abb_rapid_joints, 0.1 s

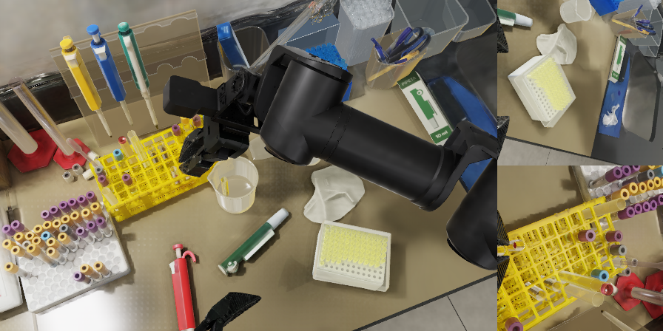R joints -48 -25 52 -90 -8 55 50, 526 -15 91, 17 54 -82, 96 -29 1, 11. L joints -41 61 -77 -157 65 39 31, 211 -58 200, 33 -76 -56, -92 -40 0, 60. Camera 150 2 832, 40 -15 -90, -35 -94 0
T_ROB_R: MoveAbsJ [-48.0,-25.1,52.1,-90.2,-8.4,55.2,50.0], vmax, fine, tool0;
T_ROB_R: g_MoveTo 11.0;
T_ROB_L: MoveAbsJ [-40.7,60.6,-77.0,-156.8,64.7,39.2,31.2], vmax, fine, tool0;
T_ROB_L: g_MoveTo 59.8;

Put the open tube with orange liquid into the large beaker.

T_ROB_R: MoveAbsJ [-50.4,-26.0,51.2,-94.1,-9.4,59.5,51.9], vmax, fine, tool0;
T_ROB_R: g_MoveTo 4.7;
T_ROB_L: g_MoveTo 59.9;
